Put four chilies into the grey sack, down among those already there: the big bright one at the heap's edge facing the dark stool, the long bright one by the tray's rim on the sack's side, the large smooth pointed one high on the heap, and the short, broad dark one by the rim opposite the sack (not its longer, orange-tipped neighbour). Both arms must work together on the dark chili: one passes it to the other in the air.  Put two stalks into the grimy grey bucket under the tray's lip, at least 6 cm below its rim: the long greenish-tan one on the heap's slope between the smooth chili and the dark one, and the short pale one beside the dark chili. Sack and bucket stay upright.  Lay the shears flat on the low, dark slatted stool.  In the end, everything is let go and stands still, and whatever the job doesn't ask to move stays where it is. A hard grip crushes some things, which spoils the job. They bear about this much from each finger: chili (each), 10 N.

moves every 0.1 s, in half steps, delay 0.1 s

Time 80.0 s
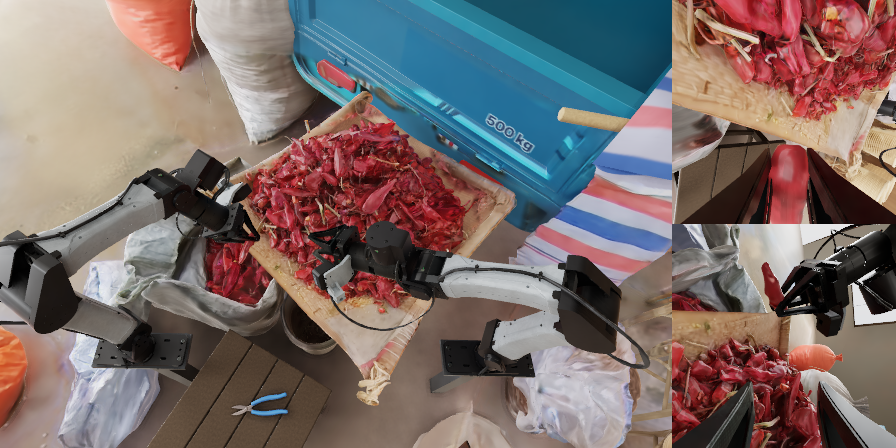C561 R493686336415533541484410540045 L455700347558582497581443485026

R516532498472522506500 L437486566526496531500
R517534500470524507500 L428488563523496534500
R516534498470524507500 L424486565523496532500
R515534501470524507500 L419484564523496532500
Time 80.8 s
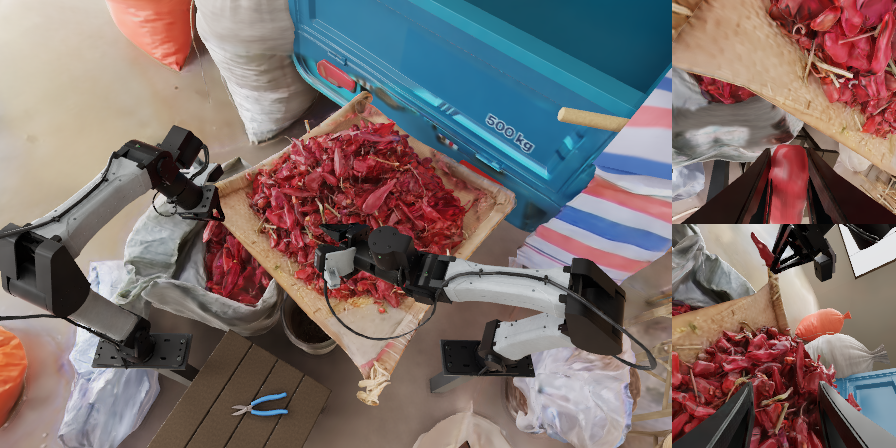C561 R497684340423531555508418557045 L433700360531595507594471483026

R516538496475518503500 L422486548513498523500
R516534498474522505500 L407486554512496526500
R511532496478516504500 L429488544512498521500
R512530498478516504500 L428490542510500520500
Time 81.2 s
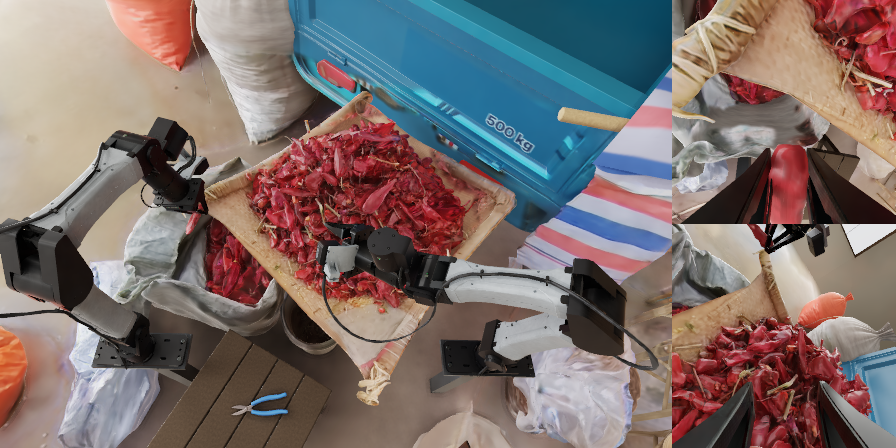C561 R499685342428533560518424563045 L422701365521597508597480484026

R512528498477518507500 L419490541510498520500
R513524500476522509500 L406494546508496521500
R507520497481516507500 L426492536509498518500
R506516500479518508500 L428496535507500514500
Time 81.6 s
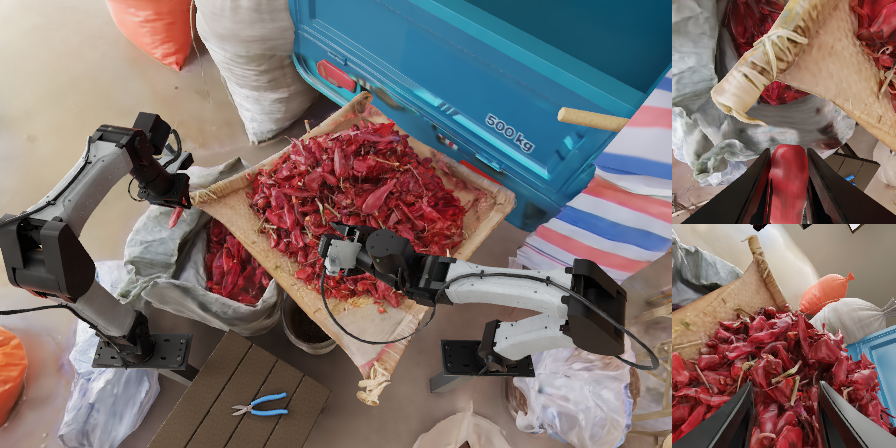C561 R501687343433536565527430566045 L411702369515599508598487486026

R506512500480518510500 L422502538505498513500
R507508502479522512500 L408508541505496513500
R502504499483516511500 L429504533505498513500
R503504501481518511500 L433510531506498511500
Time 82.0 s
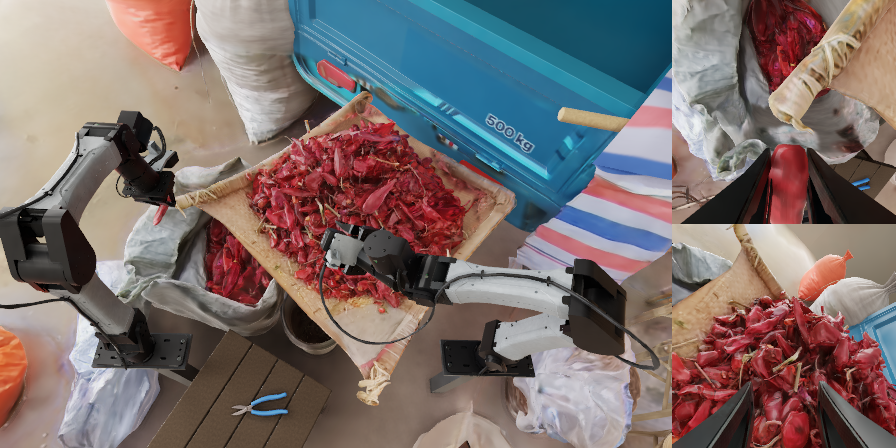C561 R504688345439538569537437568045 L400705371511599506599490488026

R503504501481520513500 L433520538508498510500
R503504503480522514500 L421534540505496509500
R502508499483516511500 L440528527503496507500
R501510502483518511500 L446540520502496506500
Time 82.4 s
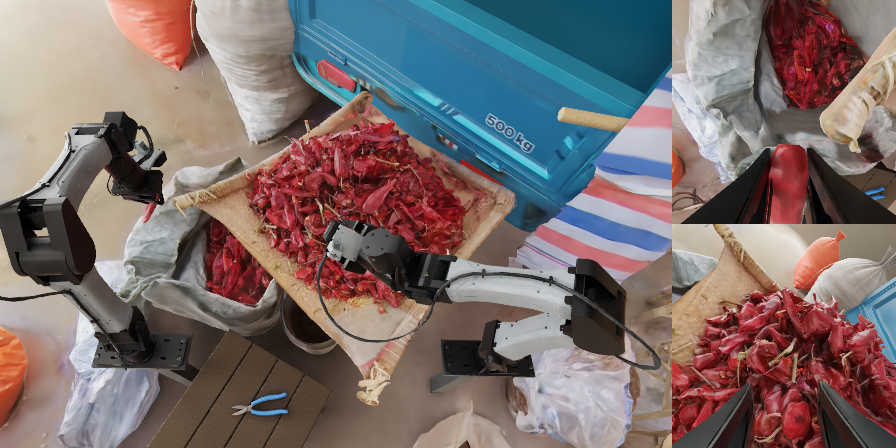C561 R506687346444539573548444568045 L391710376509599507599492489026

R503512501481520511500 L446550520501496504500
R503512503479522512500 L440568516
R500514500483516511500 L452554509
R499516503483518511500 L462554506499496498500
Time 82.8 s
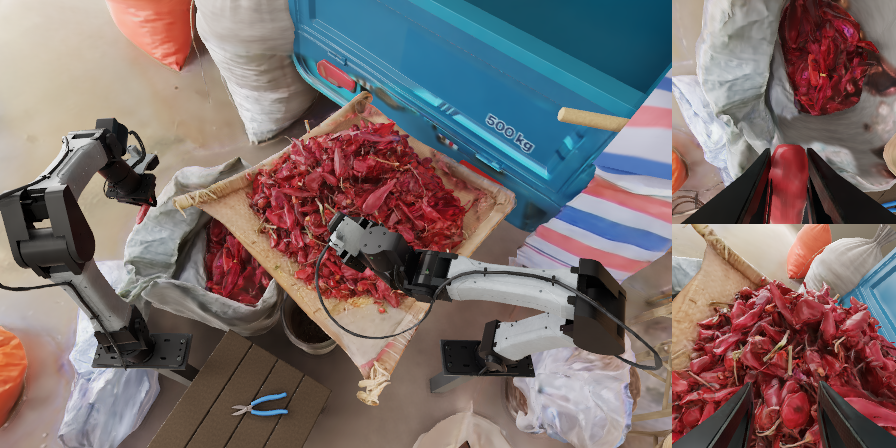C561 R508685347449541576559452565045 L384720378508599507599492491026

R501518504480520510500 L464560511503496497500
R502518506478524510500 L459576509500494496500
R500518504482518509500 L471560502499496496500
R500520504483520511500 L478560499500496494500
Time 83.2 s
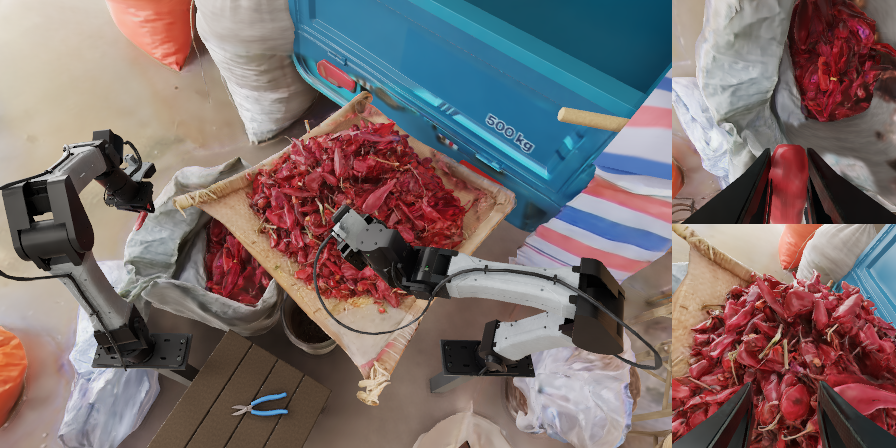C561 R509685349455544577568461562045 L379730379510599507599490493026

R502522506480520510500 L482564504504496492500
R505522509478524510500 L482580503501494491500
R500520506484518508500 L486564497499496492500
R500520506485520510500 L499562496501496491500
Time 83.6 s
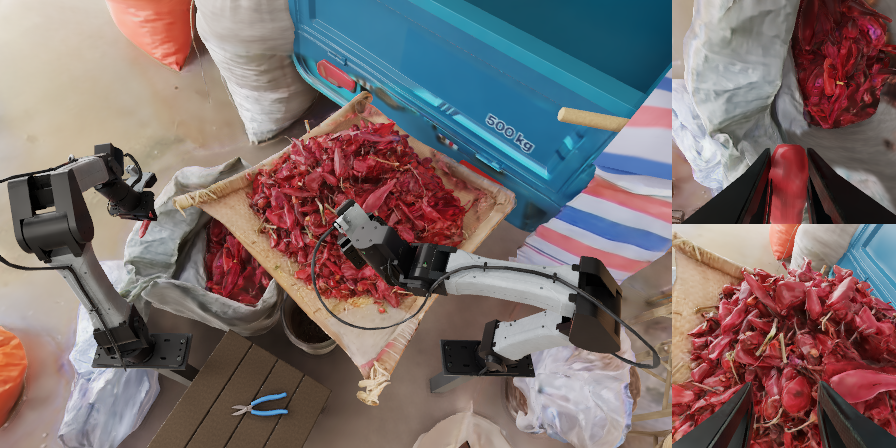C561 R511685349459547578576469558045 L377742380514599508599486494026

R505522507482522509500 L508564499504498492500
R508524510478526510500 L515578494503498490500
R503520509482520509500 L511560489499496492500
R504520511483522511500 L519556489499498492500
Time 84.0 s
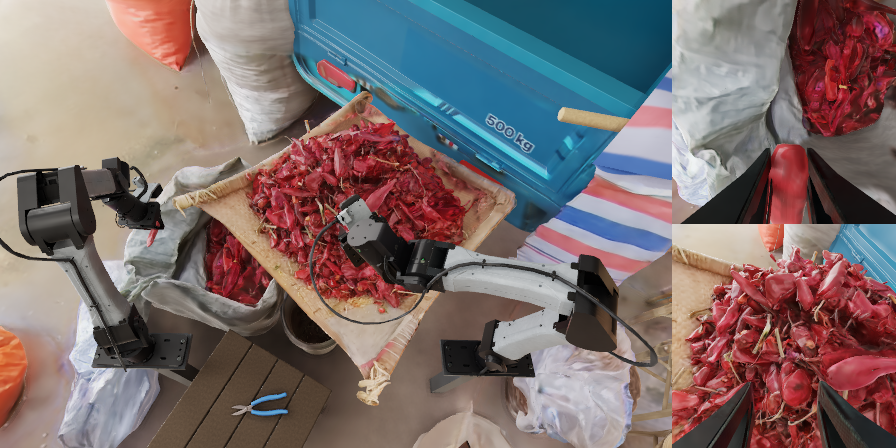C561 R512685350465551578582477552045 L379753379518598509598483494026

R507522514482524509500 L528558496503498490500
R510522515481528511500 L537572490500498489500
R505522513484522508500 L534556487497498491500
R507520512485524510500 L538552488498498488500
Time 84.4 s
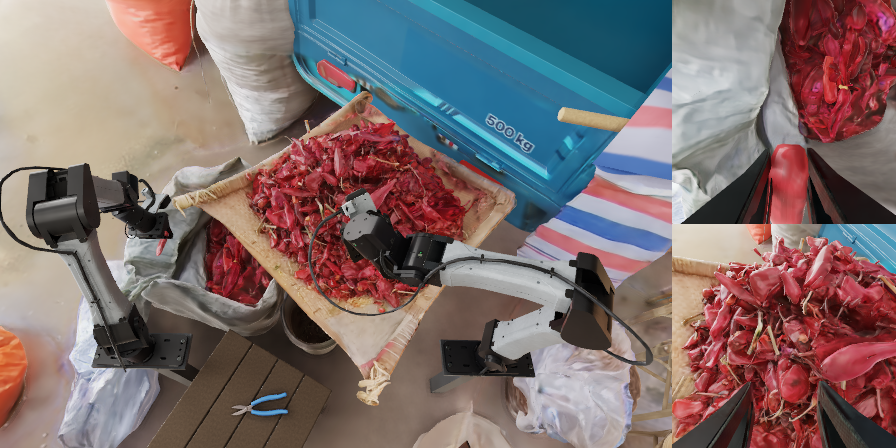C561 R514685351470555578589486544045 L383764377522597510597479492026

R509522514482526509500 L540554494502496489500
R512522515481530511500 L547564489500496487500
R513520517480532514500 L554570478496498484500
R513522517478534515500 L552568480496498484500
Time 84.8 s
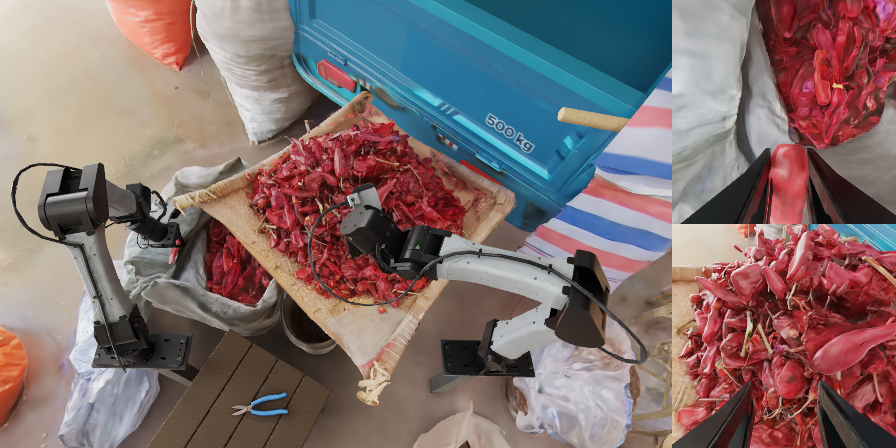C561 R516685353477560577594494533045 L390773375527596511596474490026

R510522515480532514500 L546556485497496486500
R508522516478534517500 L548558484499496485500
R512524515475536518500 L548560486499496485500
R507524512478528515500 L537548486498496488500
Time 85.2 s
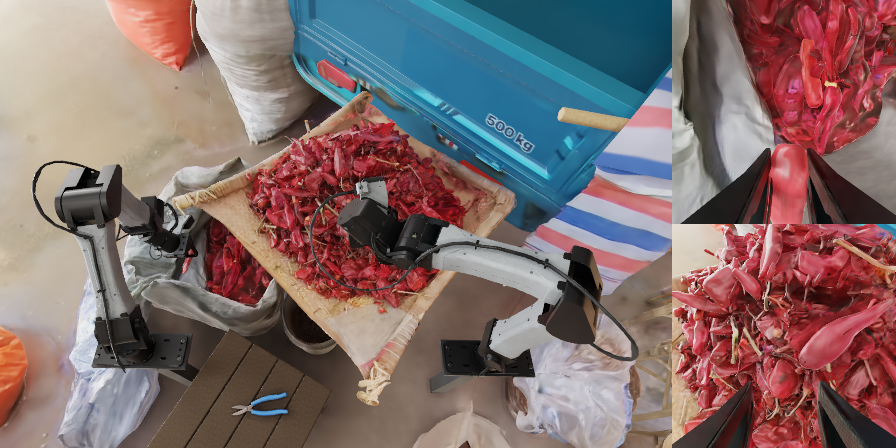C561 R519685355485565575599503517045 L397784373533594512594468488026

R506524511477530517500 L537548486496496489500
R508526510472534517500 L538550494500496487500
R511528513471540519500 L540558494497496486500
R509528512472540521500 L537554495497496486500
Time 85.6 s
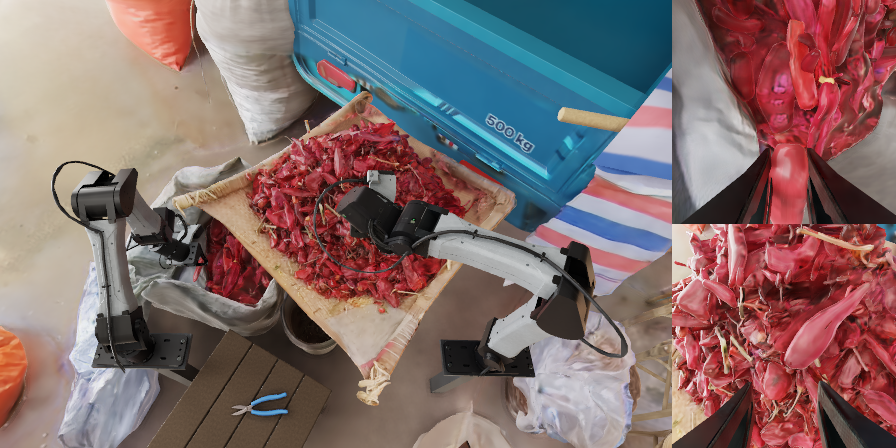C561 R522684357492571570599512499045 L403793369539592509592462487026

R503528507476530515500 L522534509501494491500
R502528506476530515500 L518524519504494492500
R504528505475530514500 L517522522504496494500
R505528507477528513500 L516524520504496494500
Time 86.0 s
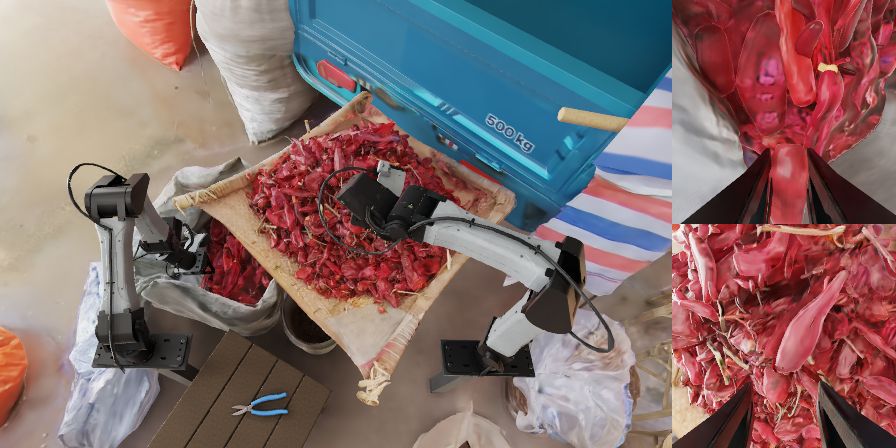C561 R524684359496577564596520482045 L406799367542590508590459488026

R505528507477528513500 L514522516502496493500
R504530505476526511500 L513518517502496495500
R504530505478526510500 L511516519504496494500
R501530504479522508500 L510512520505496496500
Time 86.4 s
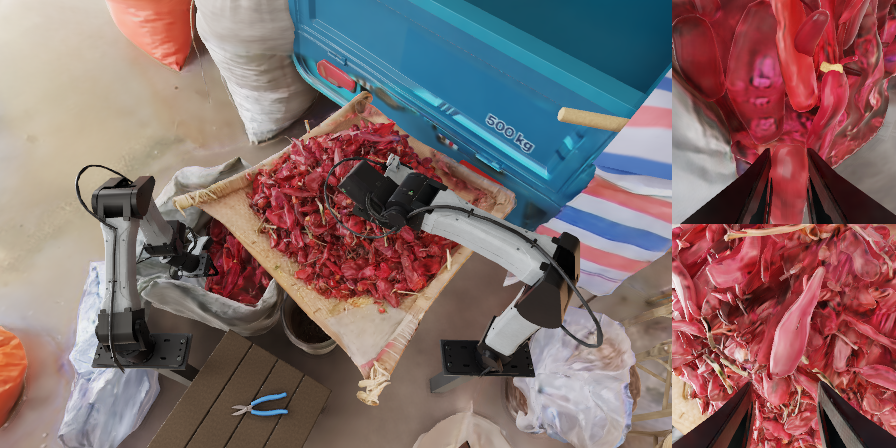C561 R526684360498581558591525468045 L408803367544589507589457488026

R503528503478524508500 L507506519503494497522
R506528504476528511500 L505502519503494497522
R503528503478524508500 L503500520504496499511
R500530500482516504500 L503500518
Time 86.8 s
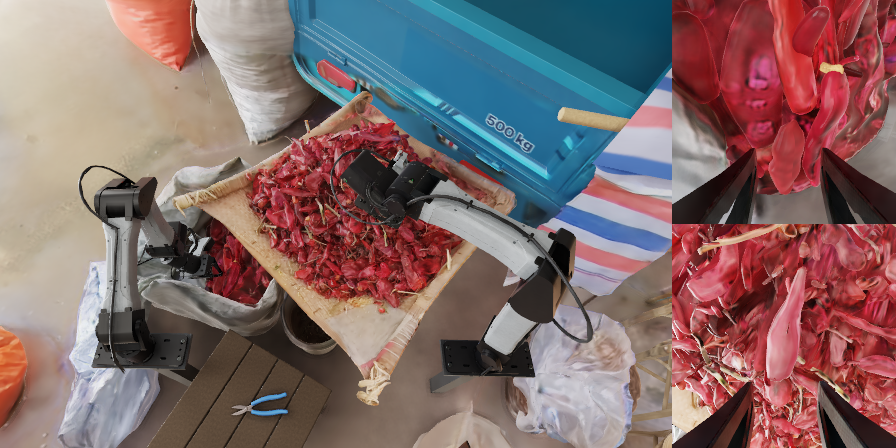C561 R528684361500585553585528455045 L409803366545589508589456488047

R495530498487508500500 L501502519
R497530497489504498500 L501502515
R497530497490502495500 L501500508
R497530499490502495500
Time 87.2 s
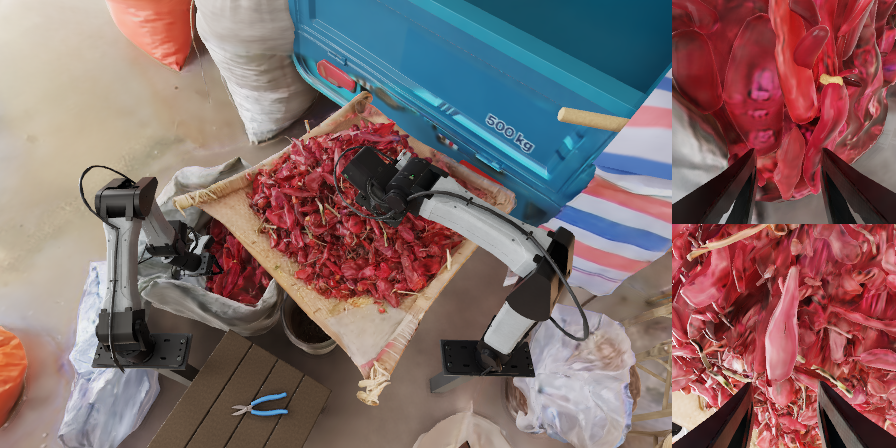C561 R527685361500586551583528452045 L409804369545589510589456488047

R499524498492502496500
R499514498
R501504497
R502504499
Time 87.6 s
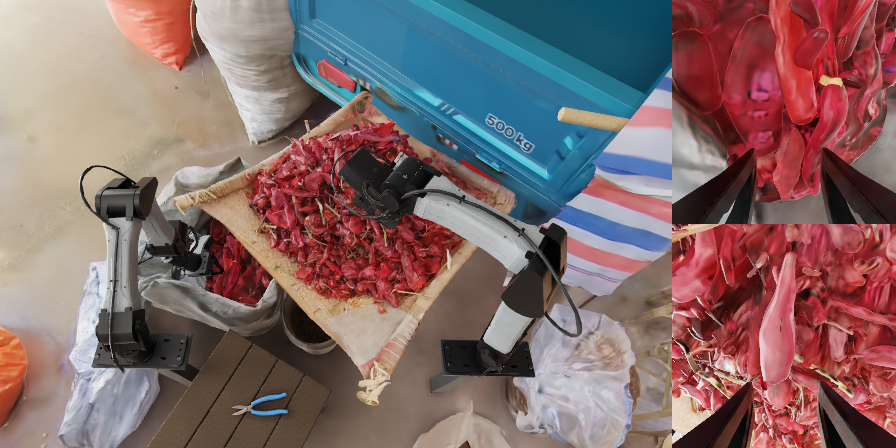C561 R527687361501588548583526450045 L409804369545589510589456489047

hold
hold
R501514515
R504522528499502496500
R504532539499504496500
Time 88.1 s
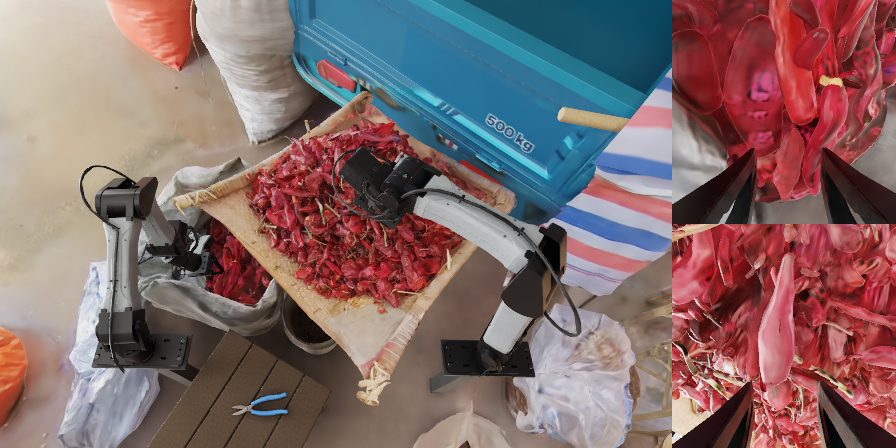C561 R528688363502588548582526449045 L409804369545589510589456489047

R501534542
R498534535
R500538528
R502540516498494494500
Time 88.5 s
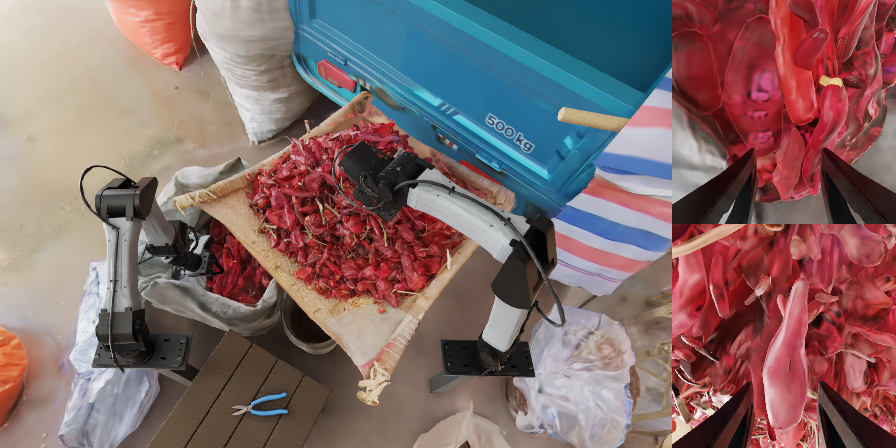C561 R527693370502587549580528447045 L409804369545589510589456489047

R505544509495494491500
R503534503497496493500
R504522499498496494500
R504514499499496496500
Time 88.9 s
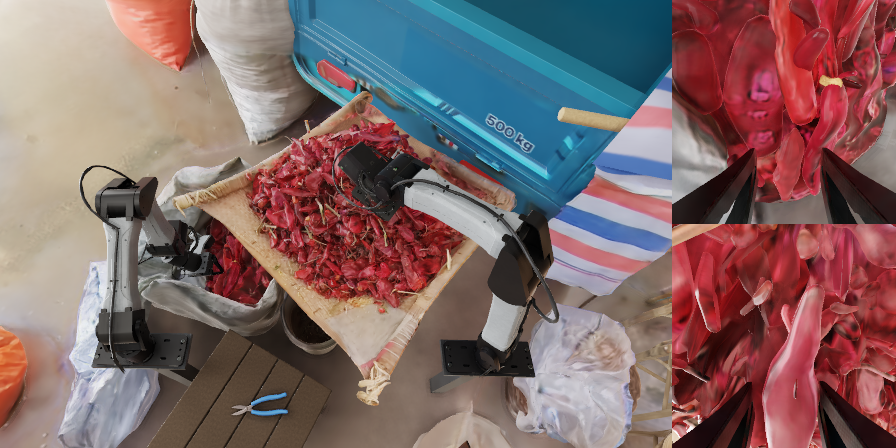C561 R528697372504588548581525446045 L409804369545589510589456489047

R503512497499496496500
R503512497499496496495
R505512496499496496495
R503510497499496496495
R503508497499496496495
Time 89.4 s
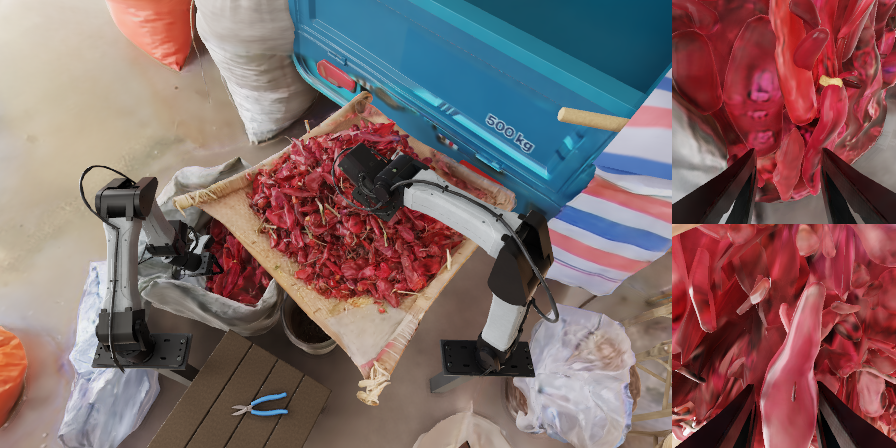C561 R527698372504588548581525447040 L409804369545589510589456489047

R505508496499498496495
R505508496499498496495
R505508496499498496495
R505508496499498496495
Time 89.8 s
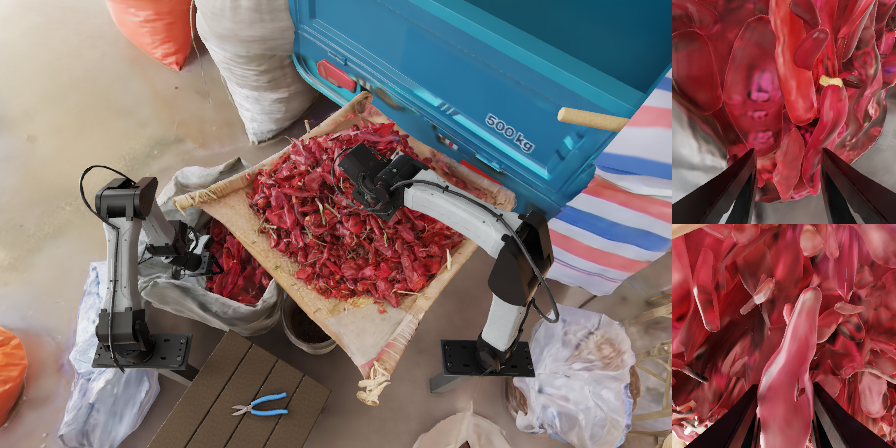C561 R527697372503588548581525448034 L409804369545589510589456489047

R505508496499498496495
R505508496497500497495
R505508496497500497495
R504498494497500497508
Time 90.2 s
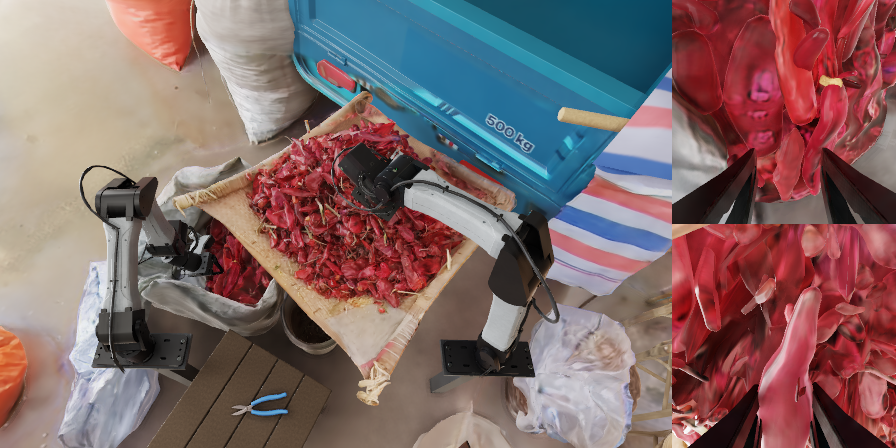C561 R527697372503588548582525448033 L409804369545589510589456489047

R505486492
R503464490
R498442490
R486420497507500506500
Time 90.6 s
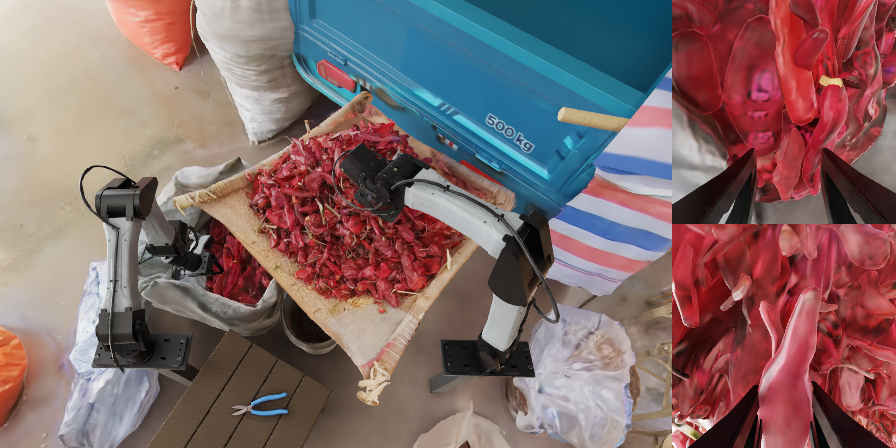C561 R530696369508589544583519447033 L409804369545589510589456489047

R482414496507500508500
R485438499507500508500
R484462502507502508500
R485480501506502504500
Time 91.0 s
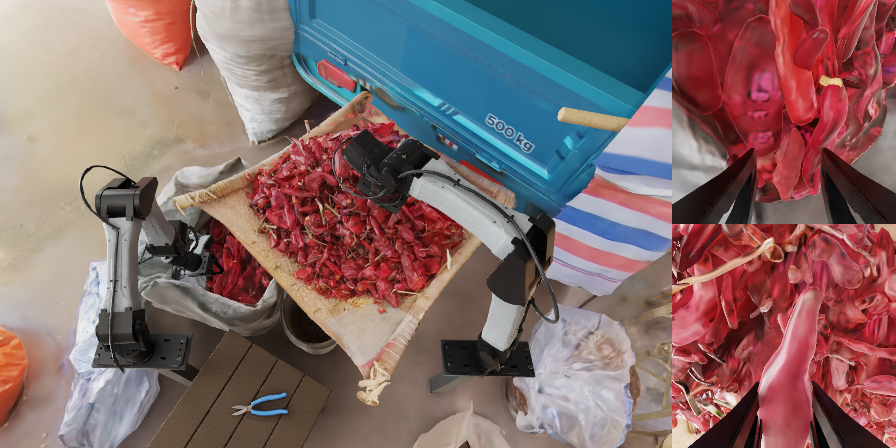C561 R530687369506589545582521447033 L409804369545589510589456489047

R485480501504502505500
R485480501504502505500
R485480501507500506500
R489484498506500504500
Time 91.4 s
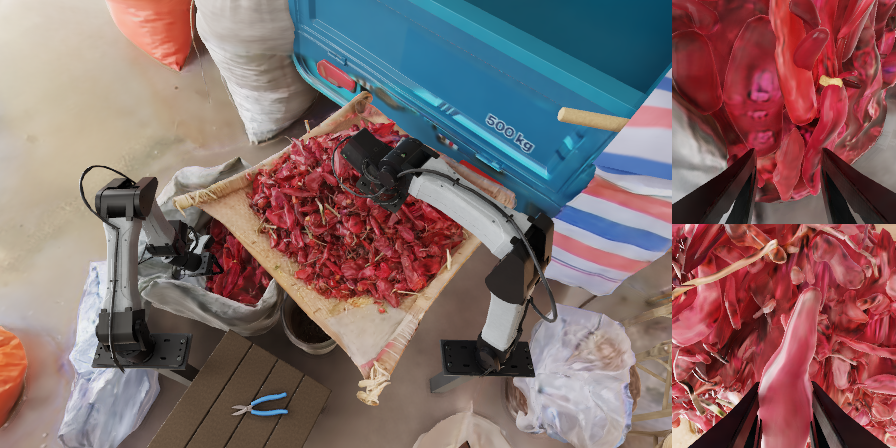C561 R529686369506589546582522447033 L409804369545589510589456489047

R493488498
R496490501
R501492502
R501494502
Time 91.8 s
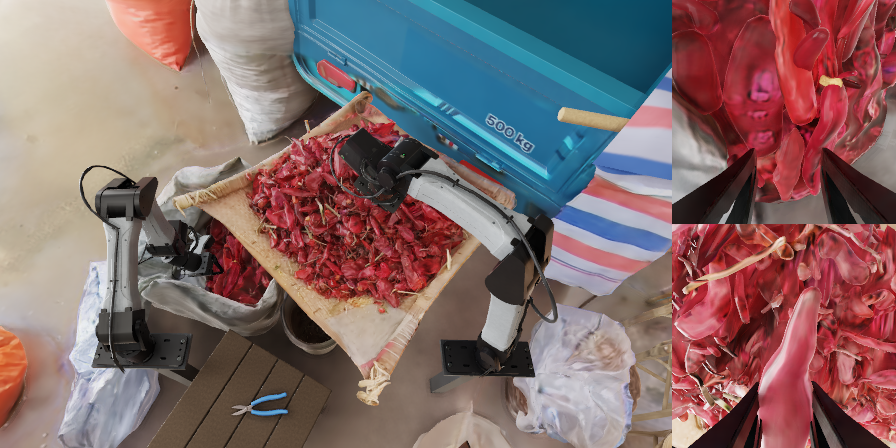C561 R528685369505588547582523447033 L409804369545589510589456489047

R501496502
R500496500
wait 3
R484500487499494509500 L487474499
R467504474500488517500 L476448498
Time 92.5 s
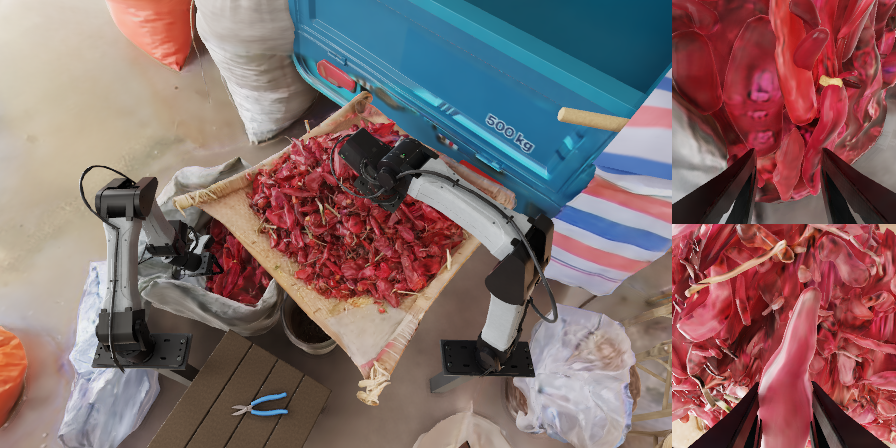C561 R527685370504588548582525448033 L409804369545589510589456489047

R459512458496484523500 L469420503500500500500
R459520447492480524500 L464404518502502499500
R456524446490480525500 L464400524503502501500
R471524455489484515500 L475428518
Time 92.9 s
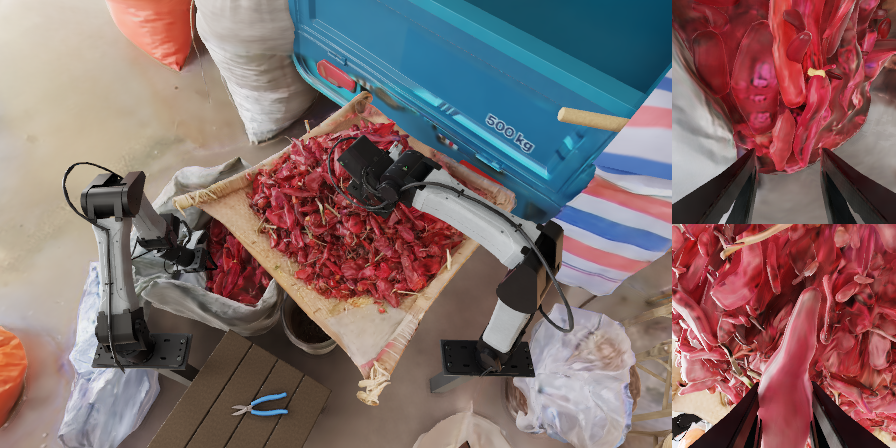C561 R519685365487585551581539456033 L405791368546589506589455491047

R471526455489484515500 L471432513
R466526455492482518500 L464428501501502497500
R459526447491480522500 L454414502
R472522455490484514500 L463430510506502498500
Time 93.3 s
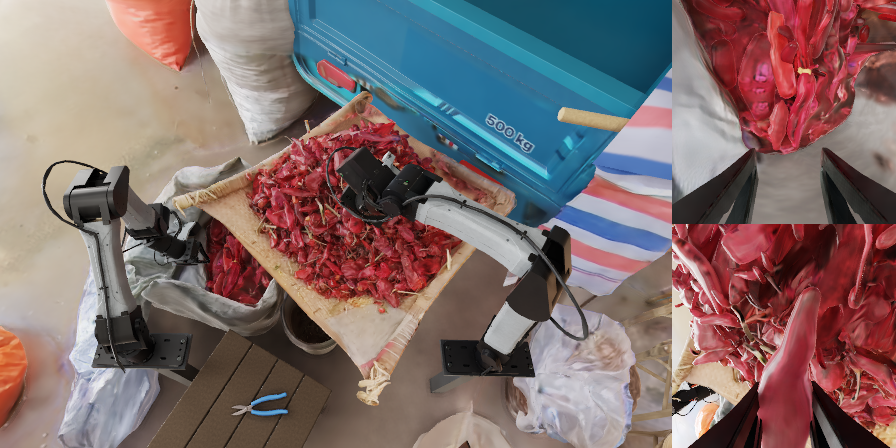C561 R512687361474583549579548462033 L401781369546589503588454493047

R473522457490484514500 L466428511507502497500
R469524456492482518500 L465424503
R464528449491480521500 L453410507507500495500
R477526455490484512500 L461426517510500498500
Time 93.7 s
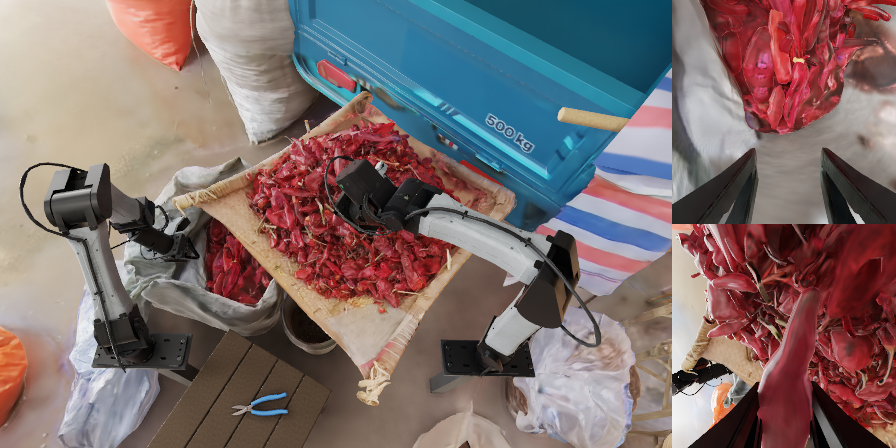C561 R506688356461579547576557469033 L396771367548588501588452495047

R478524457490484512500 L464426513512502498500
R472524459491484516500 L468420501507502497500
R468526454490480519500 L463406499509500495500
R480524458490484512500 L467426510512500498500
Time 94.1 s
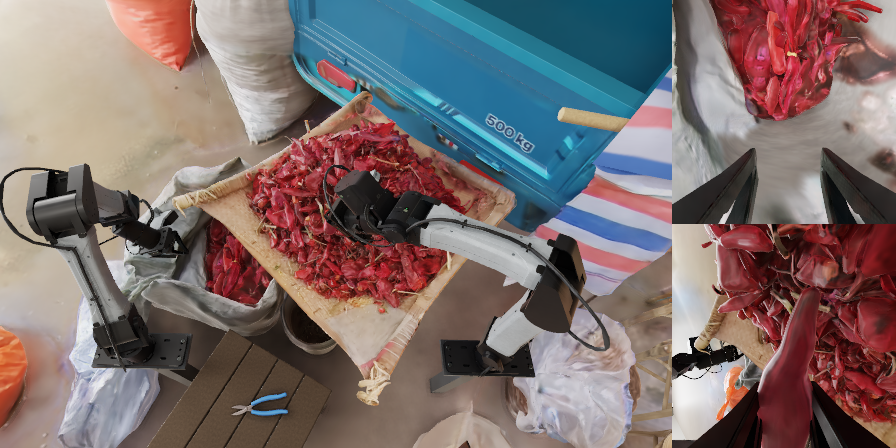C561 R501689352450575544572564474033 L392760365550586500586450497047

R480524458489484511500 L478424508514502497500
R476522458490484514500 L488418496509502497500
R471524455491482516500 L490402491509500497500
R483526461491486510500 L487422500511500500500
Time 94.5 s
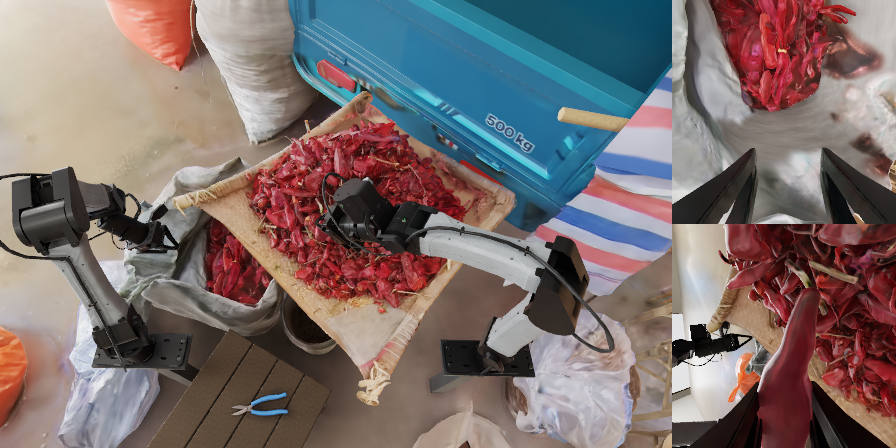C561 R496690348441570540568570478033 L390749363552585501585448496047

R485526461490486508500 L496424500510500498500
R482522462492484512500 L505422492507500497500
R476522460492482514500 L510408486507500497500
R487524464493486509500 L505426496510500498500
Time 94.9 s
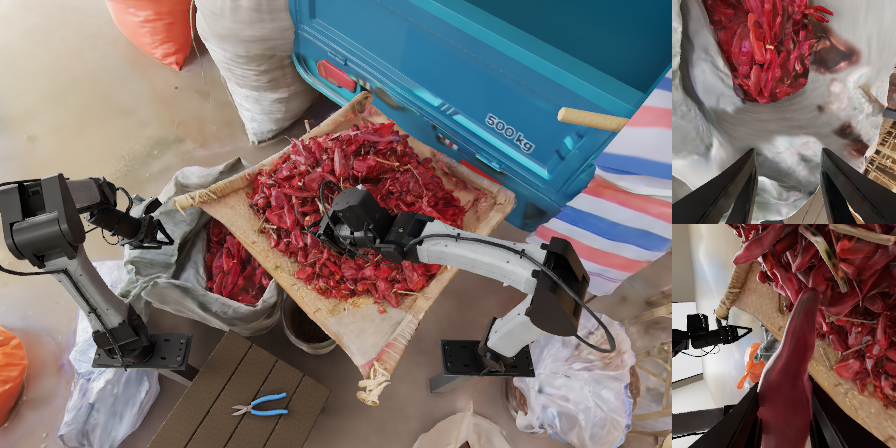C561 R491691345434565537563575481033 L391738361553585502585447496047

R489524464492486507500 L518430496510502498500
R484524463493484509500 L528428490507502497500
R481522460492484512500 L541416483507502495500
R489524466491486505500 L531434491507500495500
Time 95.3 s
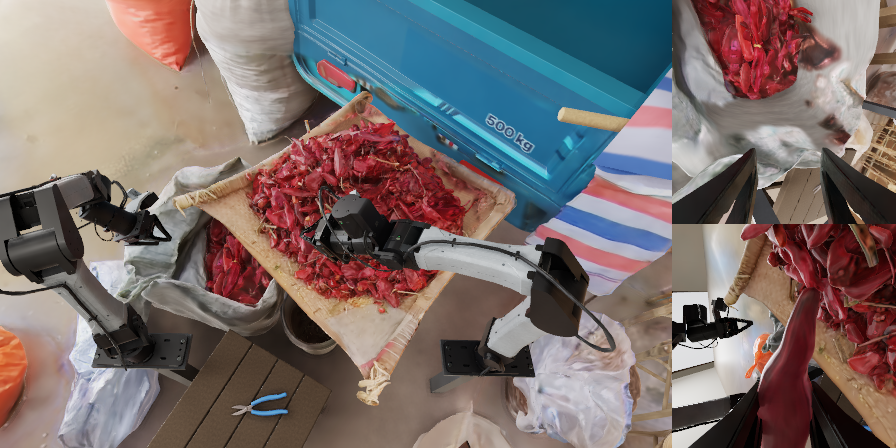C561 R487692342427560534558580484033 L395728359554584503584446493047

R492528467491486505500 L541444491504498494500
R488526468492486507500 L555446488502498493500
R484532463492484507500 L570438482502498493500
R490532467491486503500 L551452483500496494500
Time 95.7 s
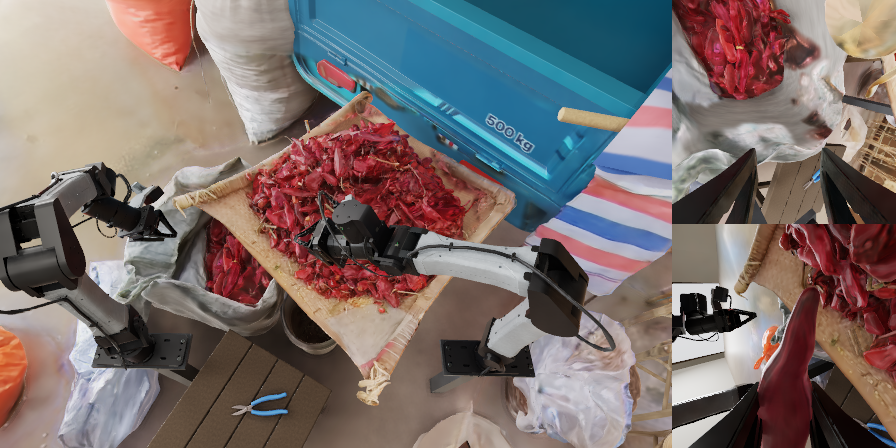C561 R484691339422554531553584487033 L403719358556583504583445489047

R493536469492486501500 L554460478497494491500
R491540469492486501500 L565466474494496489500
R488542468492486501500 L580462468493498488500
R491544471491488499500 L560470473494496489500
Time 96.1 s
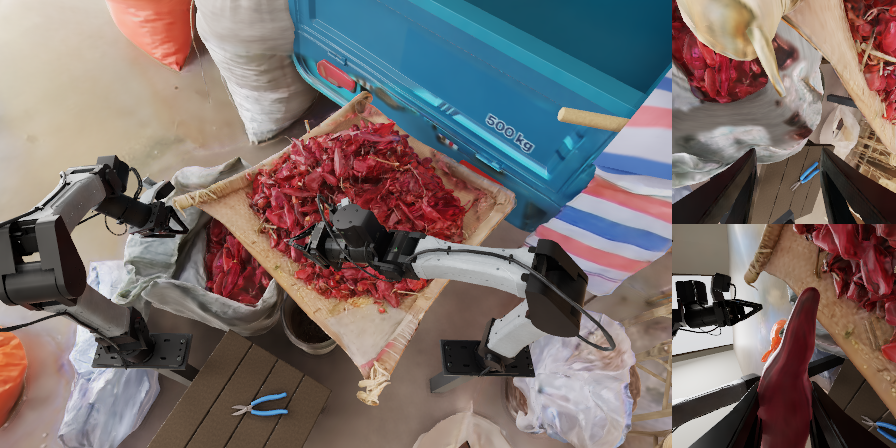C561 R482690337418549528548587489033 L413713356558581504581443487047

R492548473490488497500 L558474472491496488500
R492550473490488497500 L566474471491496486500
R490550472491488499500 L580470468492498484500
R495550474490488497500 L557474476493496486500
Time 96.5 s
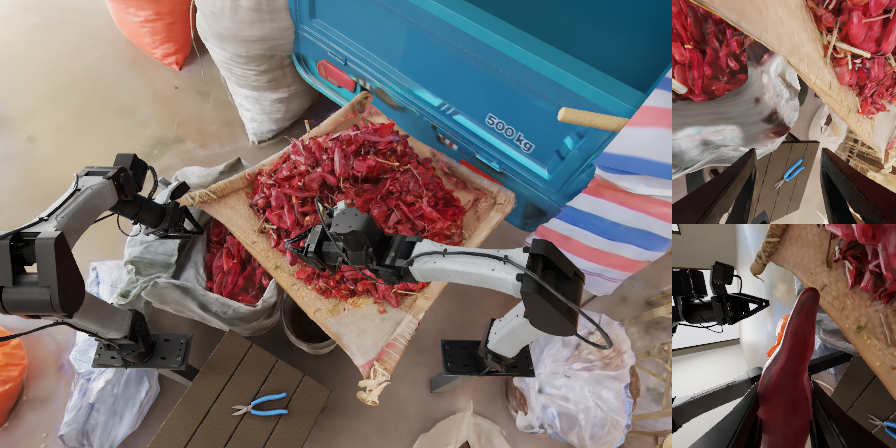C561 R479691335415545526545589490033 L424709353562578501578438487047

R497550475492488495500 L557476475490496485500
R498548477492488495500 L565474474490498485500
R495546476492488496500 L580468468489500481500
R497546475492490495500 L558474472490498485500
